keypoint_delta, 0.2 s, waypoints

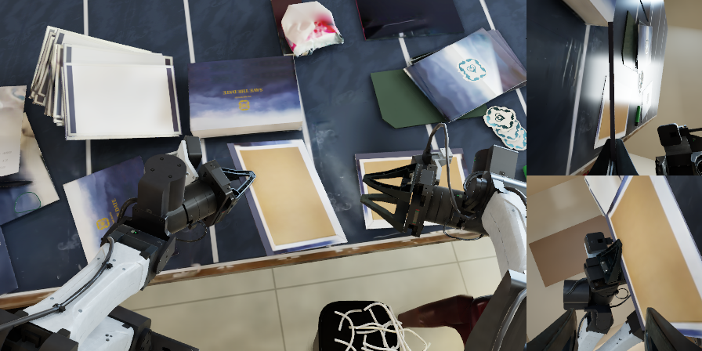R 178 753 302, -93 18 31, 5 93 -37, 43. L -18 794 339, 73 40 55, 35 -92 21, 2. Camera 915, 1 92 40, 100 -1 0

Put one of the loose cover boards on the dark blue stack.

R500500500500504498500496502 L499497513521461485530454488
